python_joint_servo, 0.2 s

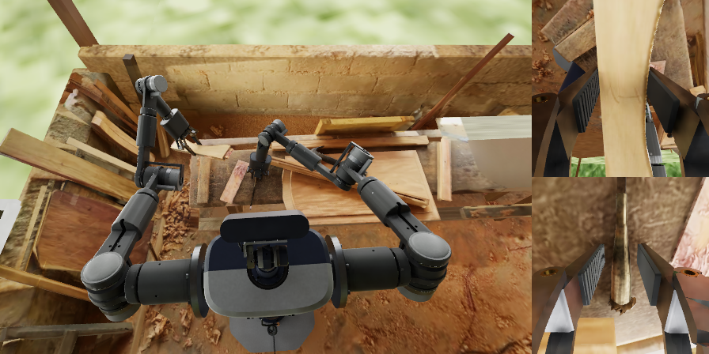R joints -29 102 33 -43 46 85 -122, 522 28 21, 4 14 -99, 21 97 14, 33. L joints -152 -95 97 -52 -31 122 -80, 587 279 195, -23 -35 -91, 84 -54 0, 42. Camera -110 -4 1253, 45 -1 -89, -6 -100 -2
right.servo_j([-0.512, 1.788, 0.579, -0.754, 0.809, 1.486, -2.125])
right.gripper.move(0.033)
left.servo_j([-2.651, -1.667, 1.686, -0.915, -0.535, 2.128, -1.389])
left.gripper.move(0.042)

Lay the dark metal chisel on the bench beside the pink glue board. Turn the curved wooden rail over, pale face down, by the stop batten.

right.gripper.move(0.036)
left.gripper.move(0.030)
